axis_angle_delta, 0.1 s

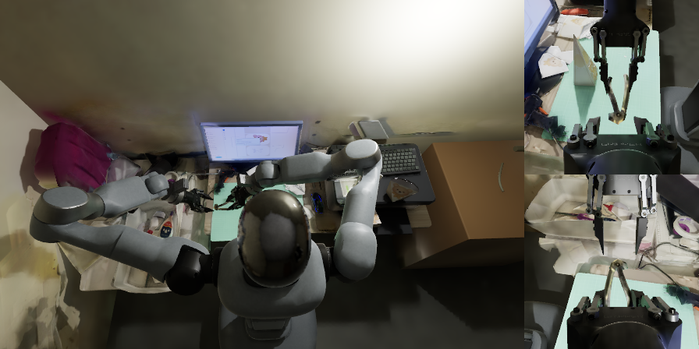R 339 165 216, -7 61 -79, 99 12 0, 39. L 334 230 240, 8 -58 -81, -99 -13 0, 53. Camera -149 26 1406, 47 -2 -88, -4 -100 0

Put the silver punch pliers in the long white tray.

right position: 0.0 0.0 0.0; rotation: 0.16 -0.83 0.54 0.1; gripper: 2.3
left position: -0.1 -1.9 -2.4; rotation: -0.70 0.70 -0.16 0.3; gripper: 5.2
